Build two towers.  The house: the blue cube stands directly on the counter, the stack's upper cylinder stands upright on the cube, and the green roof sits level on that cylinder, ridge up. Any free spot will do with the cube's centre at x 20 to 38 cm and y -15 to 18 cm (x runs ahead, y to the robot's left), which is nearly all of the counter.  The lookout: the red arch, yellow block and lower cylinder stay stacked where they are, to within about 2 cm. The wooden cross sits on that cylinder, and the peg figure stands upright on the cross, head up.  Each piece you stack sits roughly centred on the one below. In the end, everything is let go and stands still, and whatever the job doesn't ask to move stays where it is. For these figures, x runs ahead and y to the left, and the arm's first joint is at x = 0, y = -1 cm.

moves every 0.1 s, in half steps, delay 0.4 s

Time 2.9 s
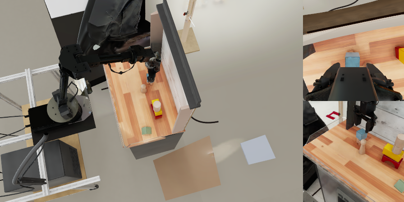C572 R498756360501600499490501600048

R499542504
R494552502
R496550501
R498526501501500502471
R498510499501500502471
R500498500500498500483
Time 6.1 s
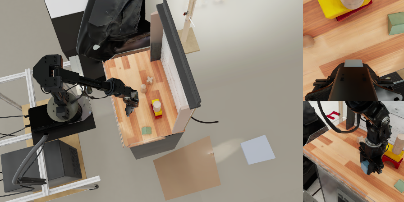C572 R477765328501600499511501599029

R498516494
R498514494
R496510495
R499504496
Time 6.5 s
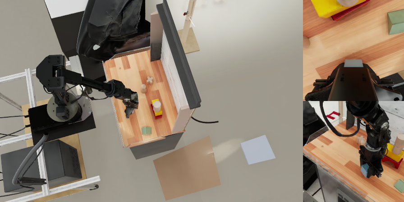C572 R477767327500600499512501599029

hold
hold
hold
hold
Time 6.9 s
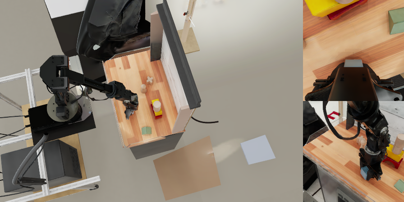C572 R477769327500600499513501599029

hold
hold
hold
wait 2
R500504500
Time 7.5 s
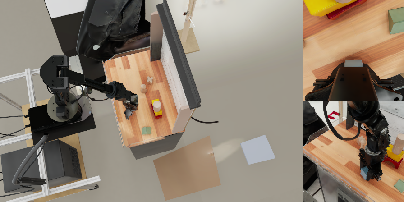C572 R477770326500600499513501599029

R500510500
R500512500
R498510499
R496508499
R498506499
R498504501500502500515
R498502501500502500515
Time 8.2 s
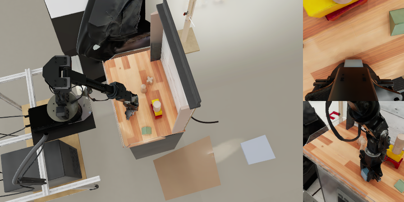C572 R477771326500600499512501599029

R498500501500500500511
hold
hold
hold
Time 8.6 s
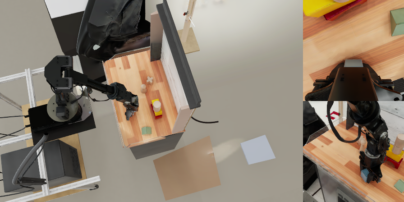C572 R477772326500600500512500599041

hold
R502478501500502500514
R507456502500502500514
R531428500499500498508
R555410495
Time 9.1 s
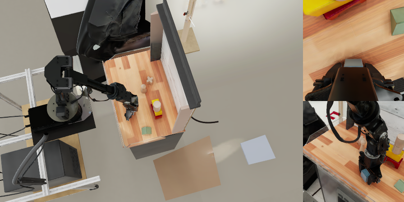C572 R477772326500600499513501599042

R571410495498500492500
R578416491498500494500
R581420492
R582424490
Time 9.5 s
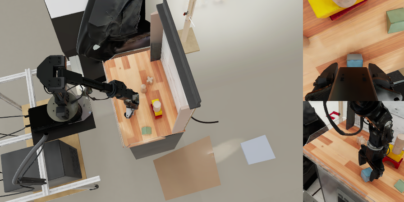C572 R479764327497600500513500599055

R570442491
R562456491
R538484494
R519504493
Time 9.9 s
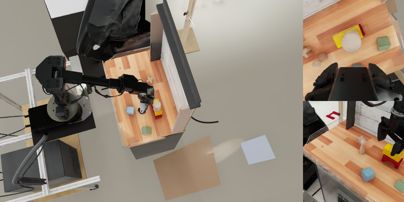C572 R494746327500600501514499599055

R509510493
R511506495
R509502495
R505498496
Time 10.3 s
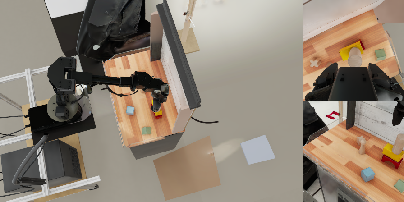C572 R504740326500600501515499599055

R505496495
R505496495
R505496495
R505496496
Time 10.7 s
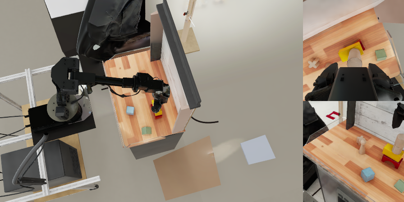C572 R504741326499600501515499599055

R503496497
hold
hold
hold
hold
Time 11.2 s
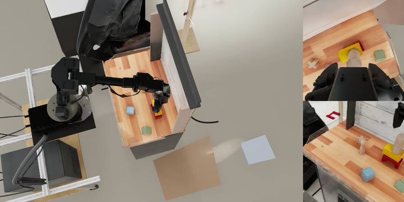C572 R505741326500600500514500599055

R496522501
R496540499
R491550498499500502493
R490550501499500502493
R494528502501500502464
R494512502501500504468
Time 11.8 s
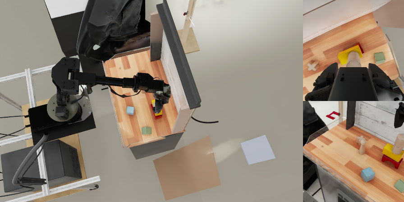C572 R506743325502600500514500599055

R494506502501500502481
R494504502501500502489
R494504502501500502489
R494504502501500502489
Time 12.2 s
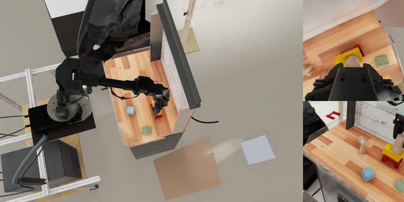C572 R505749325501600500514500599029

R495482504
R495462504
R474472505
R457490508
R438512509
R436522507
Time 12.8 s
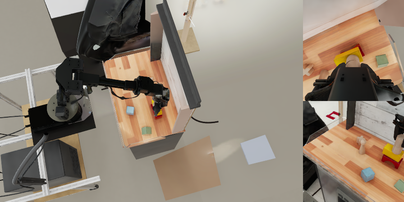C572 R504749325499600500514500599028

R436522507
R463508508
R469512507
R465520508
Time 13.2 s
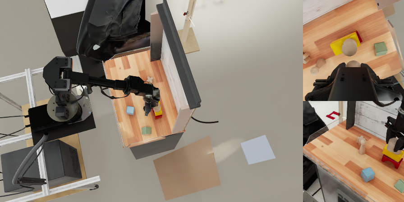C572 R494749325499600500514501599028

R460522507
R471514508
R477510506
R485512506
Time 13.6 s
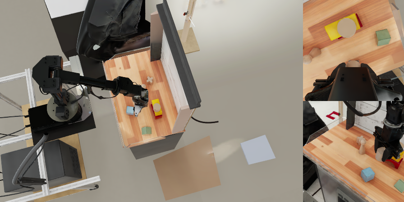C572 R484755325499600499513501599028

R493512506
R495512505
R495512505
R495514504
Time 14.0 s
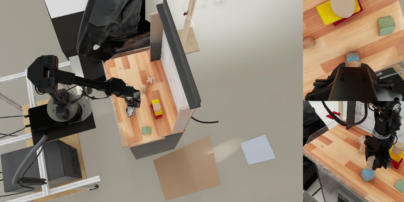C572 R479758325499600499513501599028

R493514504
R493512504
R497506505
R499504504
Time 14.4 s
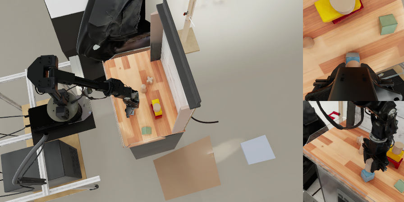C572 R478760326501600499512501599028

R501502504
R501500504
R501500504
hold
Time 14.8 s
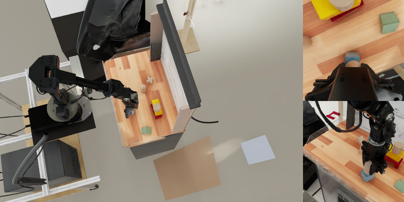C572 R478762326500600499512501599028

hold
hold
hold
hold
R502504501
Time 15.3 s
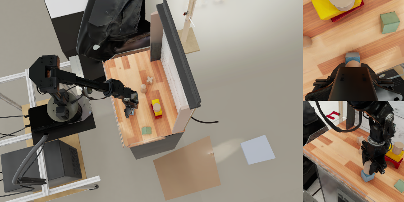C572 R478762326500600499513501599028

R503510503
R503510503
R501508502
R501506502
R500506500
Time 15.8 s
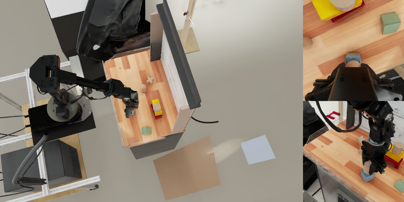C572 R478763326501600499513501599028

R500502500500502500514
R501502502500500500514
R498502501501500502511
hold
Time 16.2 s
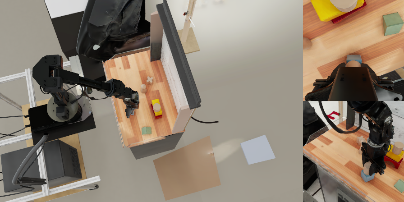C572 R478764326501600499513501599028

hold
hold
hold
R501478498
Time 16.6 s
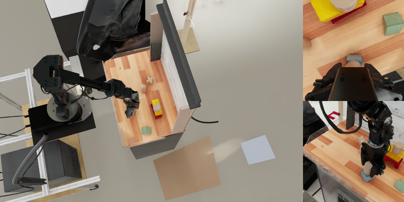C572 R478764326501600499513501599041

R502458493499498498500
R516442489500492492500
R532432487500488485500
R552460477500488484500
R566490469500490485500
R544502478498494492500
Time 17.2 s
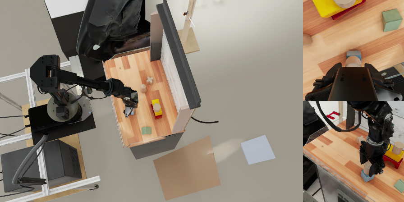C572 R478759327500600499511501599042

R534514466498496494500
R540518450500492492500
R540520441500496492500
R524520446500496494500
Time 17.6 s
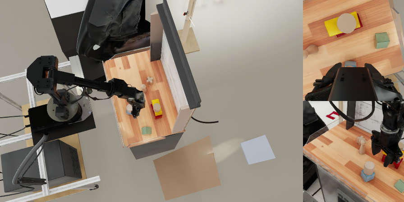C572 R487755323507600499504500600042

R514516453500496494500
R507516457498498494500
R507512465498498494500
R507508471498498494500
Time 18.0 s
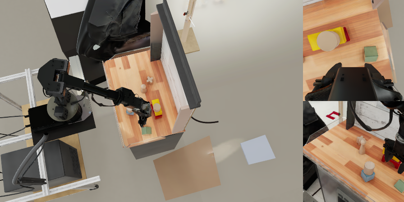C572 R492758315511599500498500600042

R503506482
R502508491501498498500
R502512493
R501514489499498498500
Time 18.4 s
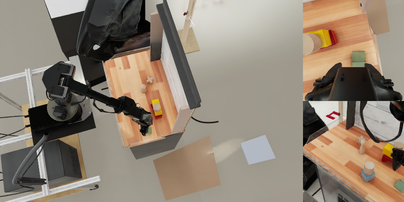C572 R494761308515599500495501600042

R500514492
R496516493499498498500
R496514495
R496508495
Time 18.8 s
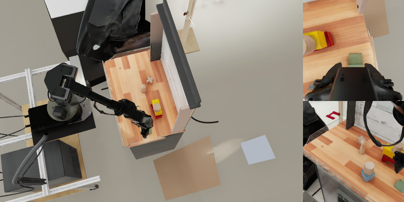C572 R495763307517599501493501600042

R498502494
R498502494
R499502496
hold
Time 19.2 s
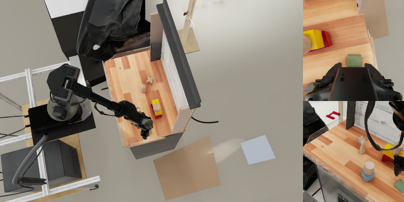C572 R495765306518598501492501600042

hold
hold
hold
R501514502
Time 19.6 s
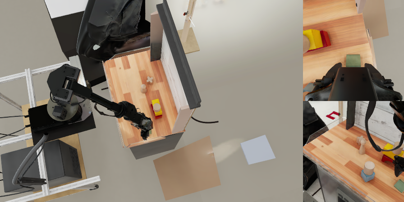C572 R494765306518598500492501600042

R501528504
R500534506
R500534506
R499520504501498502475
R499508504501498502475
R501500504500498500486
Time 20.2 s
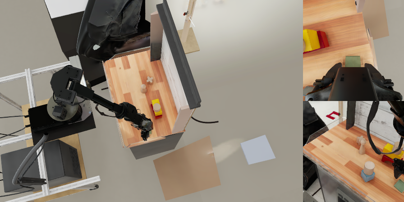C572 R495769306518598500493501600042

R501500504500498500489
R501500504500498500489
R499500504500498500489
R502478499
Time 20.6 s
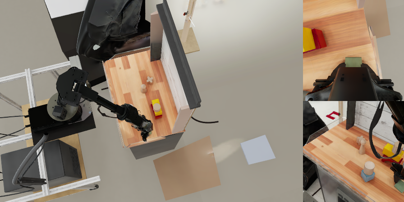C572 R494772306518598501493501600028

R503458497500494500490
R496438509499480498490
R490424524498468494490
R476424540498464494490
R459436555497462497490
R456452560499464498490
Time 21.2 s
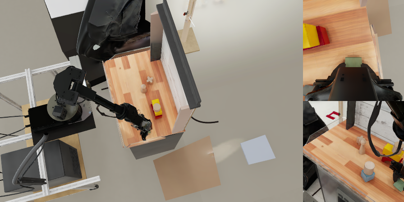C572 R493767307515599503487499599028

R463464554499470496490
R468474542499476498490
R483482528499484498490
R485488523498482499490
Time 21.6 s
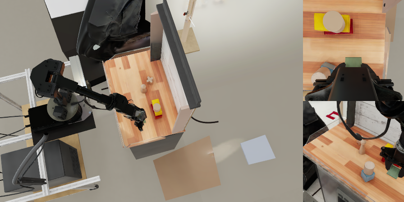C572 R486755316516598506463500593028

R482492524498478499490
R482492524499480498490
R486494518499484498490
R491494513500490500490
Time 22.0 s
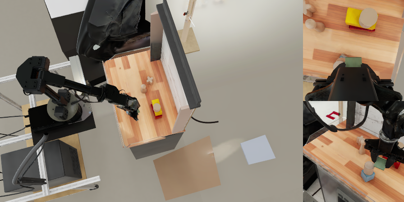C572 R482752322516598508452501588028

R496500507500490500490
R497506505500490500490
R497510505499492498490
R498512507500492500490
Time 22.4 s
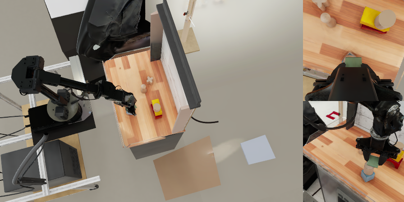C572 R479752325515598509443501582028

R498510507500492500490
R501506504
hold
hold
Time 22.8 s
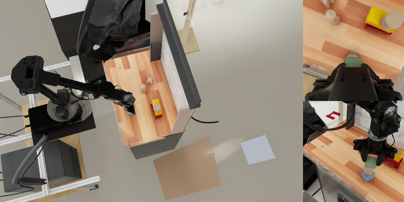C572 R478754326514599510438501578028

hold
hold
R501504502
R501510502
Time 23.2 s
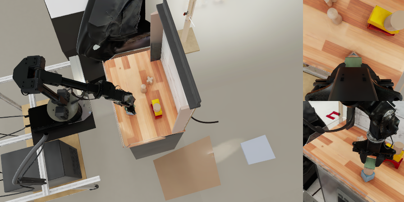C572 R478754326514599510436501577028

R498512501
R498510501
R501506502
R500506500
R500504500500500500514
R500502500501500502514
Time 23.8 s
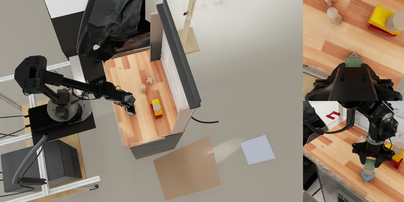C572 R478756327514598510436501577028

R500500500500500500511
hold
hold
hold
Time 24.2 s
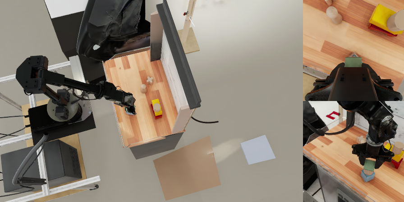C572 R478757327514598510436501577035

hold
R502482499500498500515
R504466499498496501515
R512468513496482501508
R524478527494470500500
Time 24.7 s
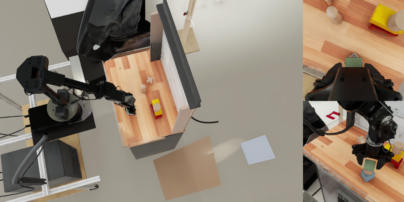C572 R478757327514599510436501577041

R529492546492466502500
R535506559491468505500
R528508548493476504500
R527510546493478504500
